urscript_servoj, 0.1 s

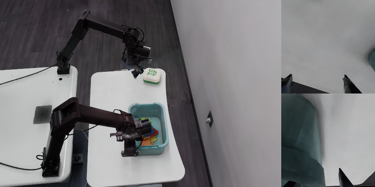R joints 11 110 74 -48 -21 104, 350 -174 108, 0 38 -93, -100 5 2, 44. L joints -20 121 112 -79 -1 -45, 389 161 183, -2 1 -100, 42 -91 -2, 67. Camera 346 -768 1184, 6 62 -79, 100 -9 0
servoj([0.1922, 1.9272, 1.2940, -0.8369, -0.3711, 1.8190]) # right
rq_move(127) # right
servoj([-0.3466, 2.1161, 1.9494, -1.3806, -0.0248, -0.7940]) # left
rq_move(61) # left

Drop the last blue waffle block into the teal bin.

servoj([0.1594, 1.8760, 1.3396, -0.9469, -0.3735, 1.7852]) # right
rq_move(98) # right
rq_move(59) # left
